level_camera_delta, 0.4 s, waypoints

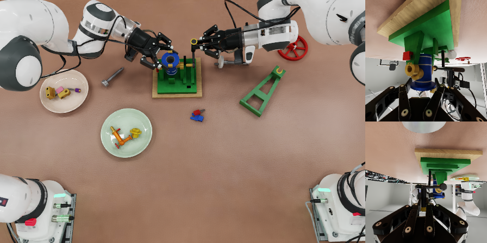R 35 886 614, -97 23 1, 1 7 -100, 17. L -57 897 551, 84 27 -46, 48 1 88, 68. Camera 1039, -2 94 33, 100 2 0

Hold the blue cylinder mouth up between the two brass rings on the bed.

R500500500500500500483 L500512499500501500460
